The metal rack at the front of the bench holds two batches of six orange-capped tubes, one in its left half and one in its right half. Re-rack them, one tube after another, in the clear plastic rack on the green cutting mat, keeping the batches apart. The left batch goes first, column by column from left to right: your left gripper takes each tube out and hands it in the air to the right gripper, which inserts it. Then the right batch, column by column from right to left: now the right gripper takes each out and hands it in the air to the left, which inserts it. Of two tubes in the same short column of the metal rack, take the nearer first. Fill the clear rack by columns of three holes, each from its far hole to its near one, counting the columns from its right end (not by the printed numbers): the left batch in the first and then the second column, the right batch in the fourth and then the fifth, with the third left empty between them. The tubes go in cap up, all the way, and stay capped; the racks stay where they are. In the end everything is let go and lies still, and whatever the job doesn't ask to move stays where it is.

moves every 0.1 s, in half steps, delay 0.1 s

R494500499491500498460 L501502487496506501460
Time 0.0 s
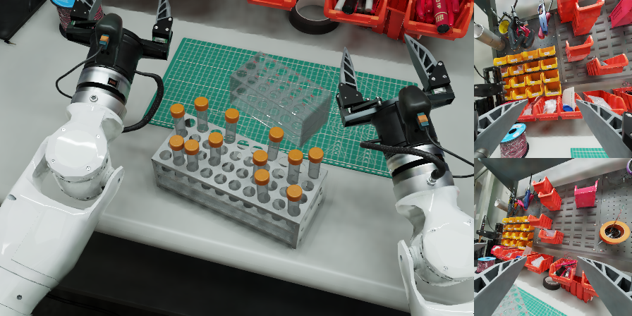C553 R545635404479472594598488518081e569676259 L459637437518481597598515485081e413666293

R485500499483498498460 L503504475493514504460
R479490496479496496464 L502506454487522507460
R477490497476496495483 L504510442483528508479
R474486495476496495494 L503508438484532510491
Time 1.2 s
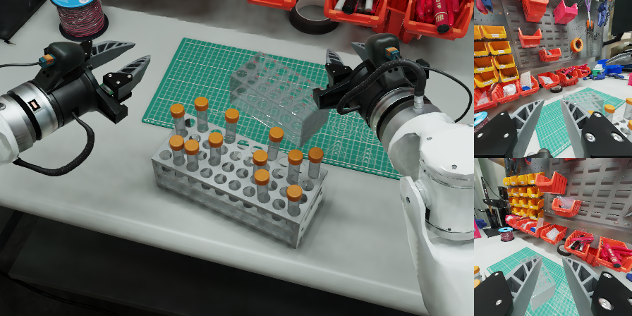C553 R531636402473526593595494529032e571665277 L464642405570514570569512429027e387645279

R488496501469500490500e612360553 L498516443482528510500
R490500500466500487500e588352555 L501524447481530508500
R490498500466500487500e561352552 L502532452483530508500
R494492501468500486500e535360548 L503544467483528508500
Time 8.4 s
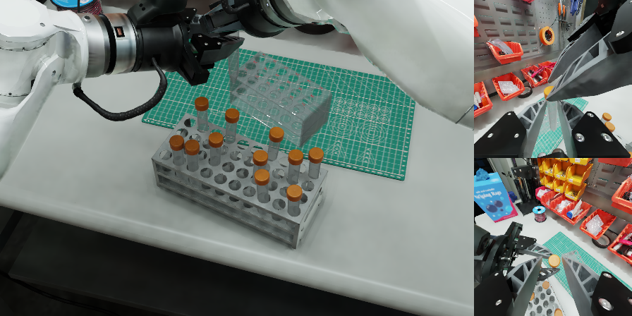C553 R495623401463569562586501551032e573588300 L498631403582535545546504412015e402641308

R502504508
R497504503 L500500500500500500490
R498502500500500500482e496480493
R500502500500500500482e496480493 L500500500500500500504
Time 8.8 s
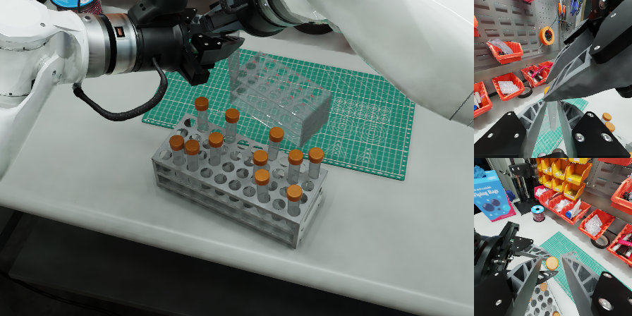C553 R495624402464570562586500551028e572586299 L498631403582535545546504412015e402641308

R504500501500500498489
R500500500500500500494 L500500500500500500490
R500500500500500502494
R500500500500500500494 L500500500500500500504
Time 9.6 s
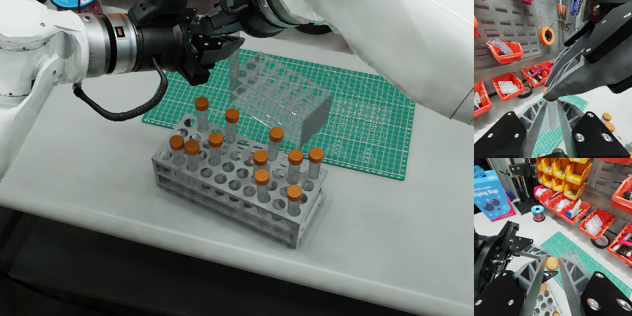C553 R495624402464570562586500551020e572584298 L498631403582535545546504411015e402641308

L500500500500500500514
L500500500500500500512
L500500500500500500508
hold
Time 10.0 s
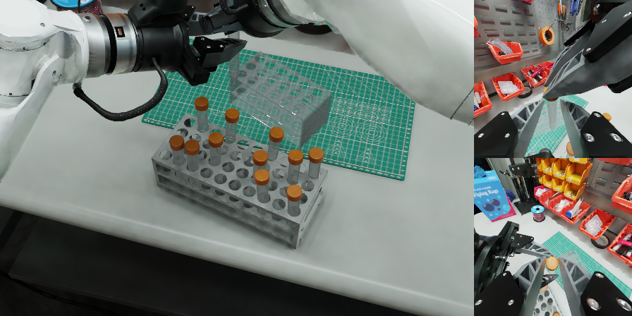C553 R495624402464569562586500551020e572584298 L498631403582535545546504411026e402641308

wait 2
R509500502 L489500494
R516500507 L479500488
R538502516 L453506473500510500500
R556504523500504500500e512484487 L434514461500520500500
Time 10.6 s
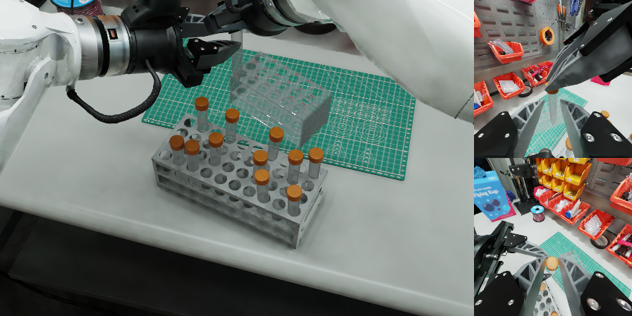C553 R498623403463569562586500552020e573583298 L495631399585534541542504409026e398639305

R578506530498512500500e513482485 L417534459498526500500
R592500535502514498500 L420548454496530501500
R592502535502514498500 L421560456494530501500
R591506533500514498500 L422560453496532501500
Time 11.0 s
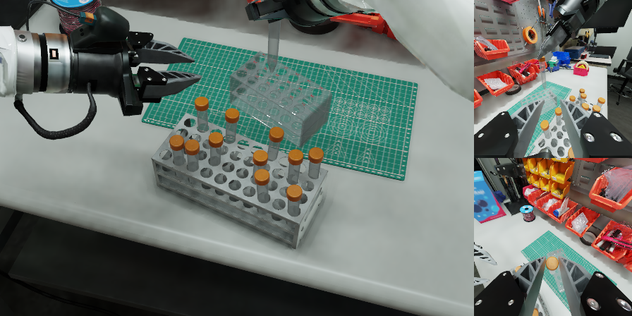C553 R514624410468569565589499545020e576583296 L480638388592534521521503402026e392635300

R581530532498514500500 L434572459496532501500
R574548529500516500500e513508495 L444578467496530499500
R549566516500510500500e512508497 L471584480496528499500e530504536
R530566508499506496500 L490586494496526499500e530468551
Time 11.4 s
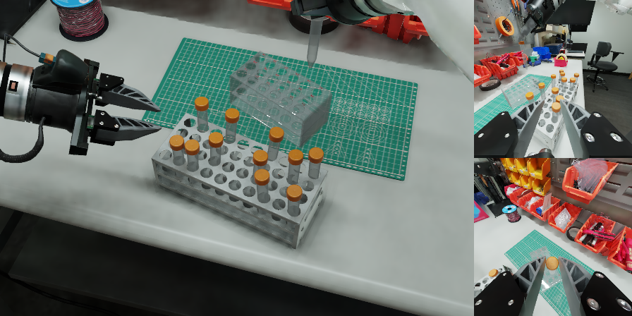C553 R526630415473569568593500537020e578584295 L470651381594534500500502400026e393635302

R513552501 L502564500498516500500
R504536499 L495552503499504504500
R502516500 L498522502
R502508500 L500506502
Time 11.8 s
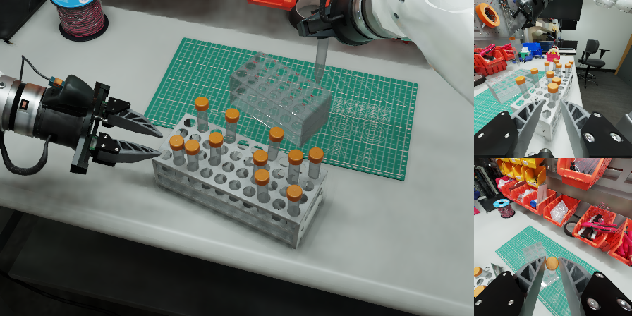C553 R528638415475569568593499536020e580586295 L470662380594534491490501400026e397632307

R502504500 Le498492500
R502504502
L496502501
hold
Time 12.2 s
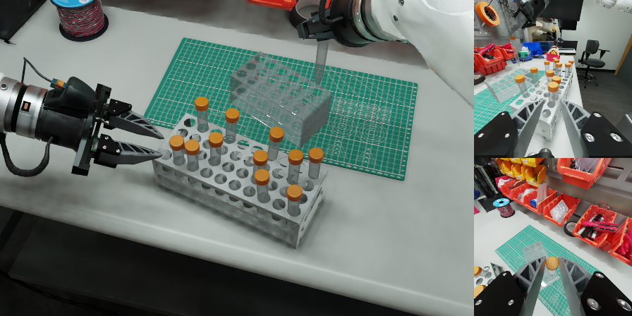C553 R529639415475569568593499536020e580586295 L470663380594534491490500400026e397632307

hold
hold
hold
hold
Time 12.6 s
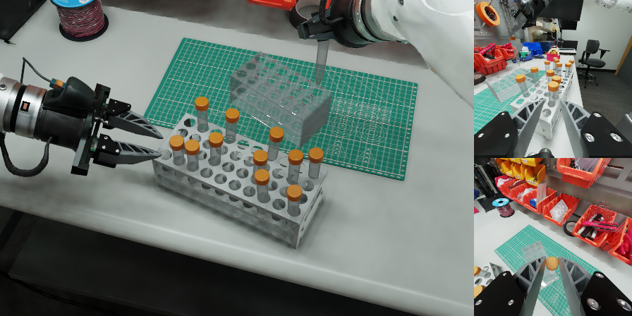C553 R529639415475569568593499535020e580586295 L470663380594534491490500400026e397632307

hold
R502506498498498502500 L504502499
R502514498 L508506498
R504528499 L514510497
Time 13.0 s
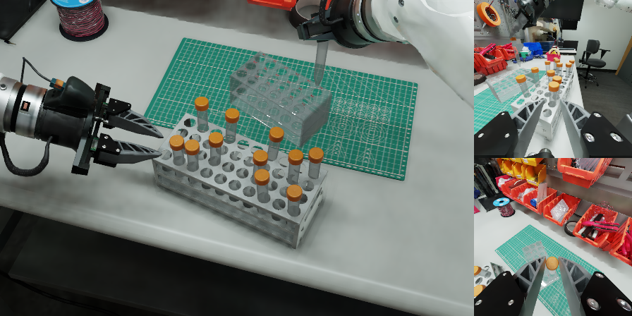C553 R529640415474570567593500536020e580587295 L470663380594534492491501400026e397632307

R502540498 L516512497
R499554496 L520512496
R502562498 L521512495e498492502
R502562498 L523512493e498490502
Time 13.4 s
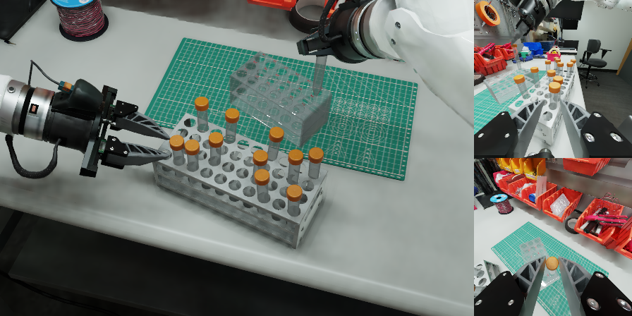C553 R529649415474569567593500536020e581590296 L474665380594533492491501400026e397632307

R502558498 L519510494
R499542496 L515506495
R501530496 L514504497
R502514498 L509504496
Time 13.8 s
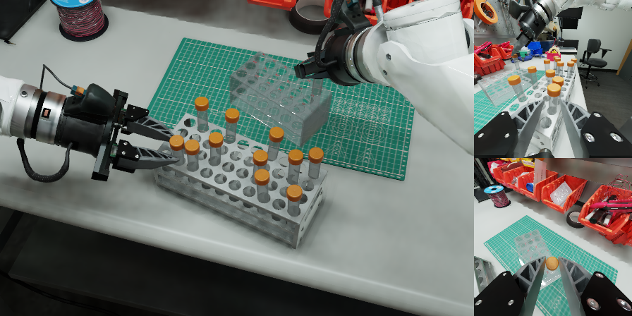C553 R529657415474570567593500536020e582594297 L476666380594534492491501400026e397631307

R502508500 L507504496
R500504500500500502514 L503504497498500500482
R500502500500500502507 L503504497498500500482e498492502
L503504497498502500491
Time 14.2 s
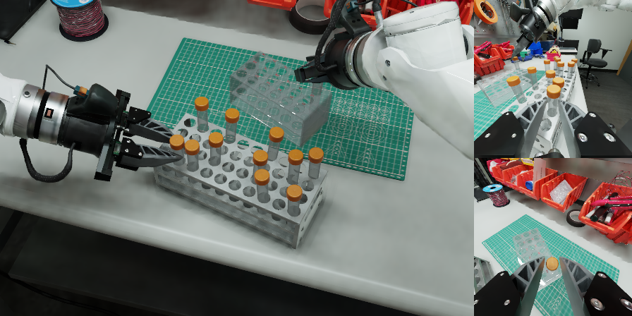C553 R529659415474569567593500536029e582594297 L477666380594533492491500400015e397631307

L499504496500502502494
L500504498500500502494
L500504498500500500494
L500502498
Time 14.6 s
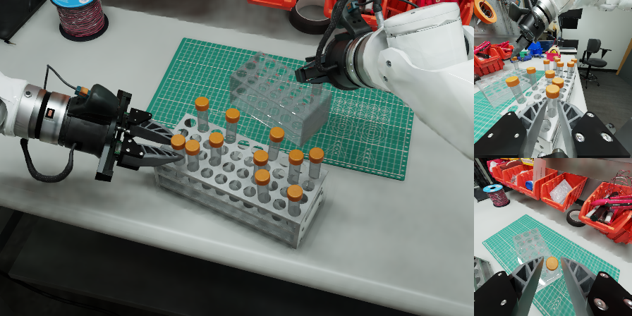C553 R529659415474569567593501536027e582595297 L477666380594534491491501400015e396630308

L500502500498500500504
hold
L500502498500500500490
hold
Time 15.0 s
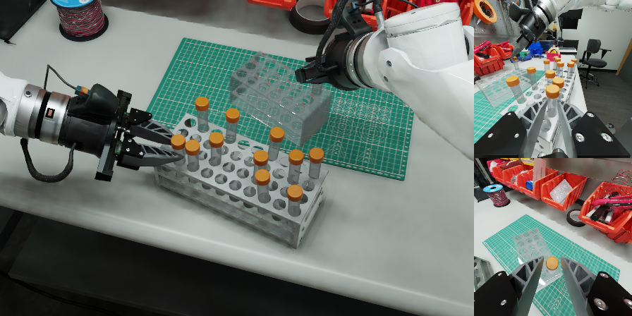C553 R529659415473569567593501536027e582595297 L477666380594534491491501400015e397630308

L500502500500500500504
hold
hold
R500492498 L498494502495500497490
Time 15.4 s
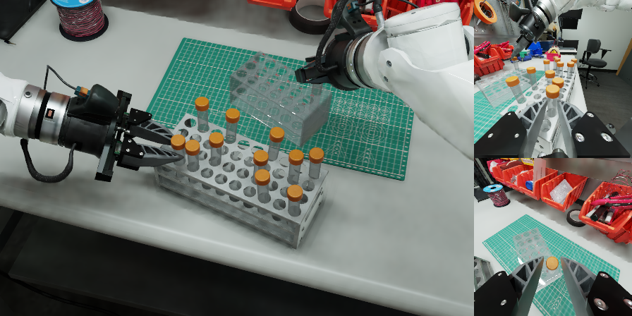C553 R529659415473569567593501536027e582594297 L477666380594534491491501400015e397630308

R501484496 L495486503490500494490
R500464492500500500504 L497474505495500495504
R499448488500498500505 L499464506
R485432479502496500500 L501450506
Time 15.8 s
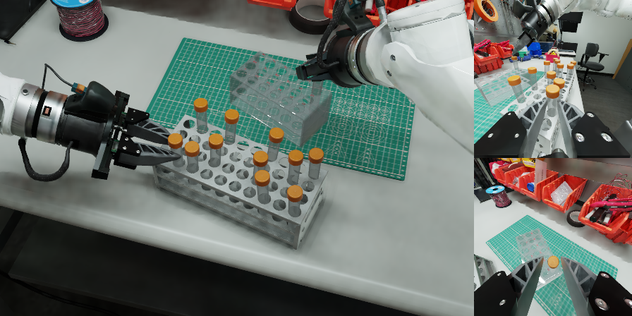C553 R529655413473570566593501537029e583592295 L476665379594532489490496401015e398630309

R473426469502494500500 L501442506502500498490
R455430463500492500500 L503426505
R448438460500492500500 L503414505503500497504
R444444457502492498500 L501406506503484497500e462460467
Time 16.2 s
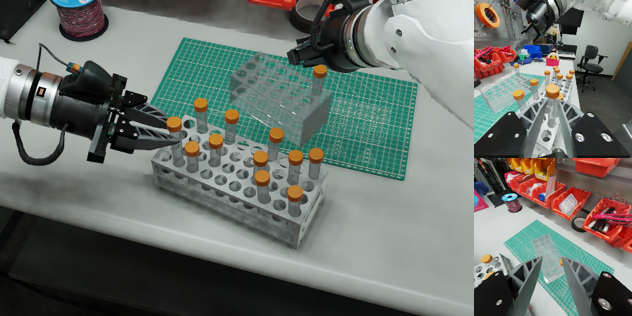C553 R521641406470570565591501541031e584586292 L477653380594532489490495401015e395626307

R441446456502492498500 L502406508503470497500e439456437
R439446456502492500500 L511420504504466501490
R439446456502492500500 L528422506504466499490
R439446456502492498500 L546436513502468500504
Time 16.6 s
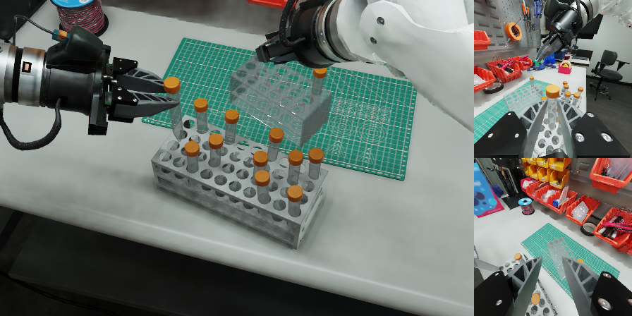C553 R510631397467570564589501546031e583580290 L479637384594531514516496401015e387620299

R441446456502492498500 L560456520502468500500
R448454460502492500500 L571474524502468500500
R456460469502494500500 L571486524502468500500
R471474480e483472489 L556492514502476500490
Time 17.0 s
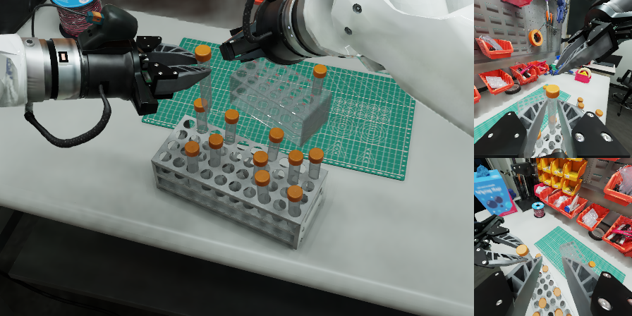C553 R500622389464569562587501550031e580575288 L490632391587531538541496409015e385618295

R481482486e483474489 L544492505502486500490
R494494493 L521490504502494498504
L510490498
L502490500
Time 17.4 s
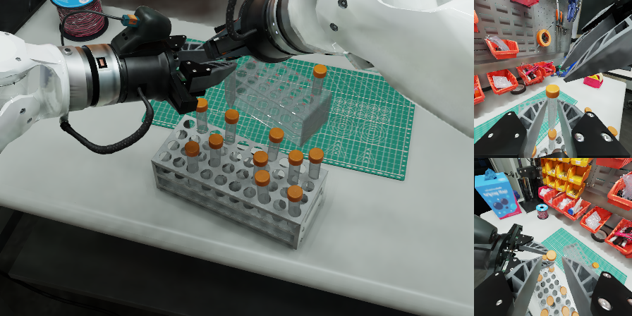C553 R497619387464569562586500550031e579572287 L496632391585531543546497411015e386619296

L500490500
L500490500
L500490500
L500492500500500500490
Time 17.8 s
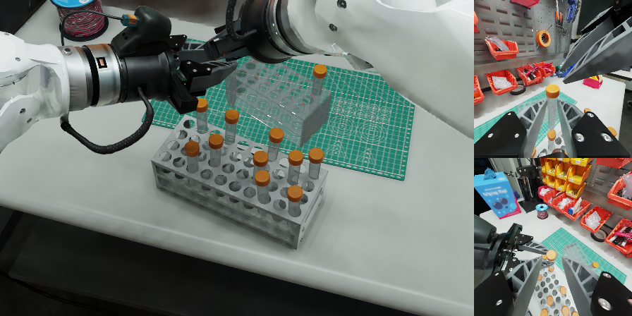C553 R497620387464569562586500550031e579572287 L496632391585531543546496411015e386619296

L500496500500500500504
L500496502
hold
L500498500500500500490
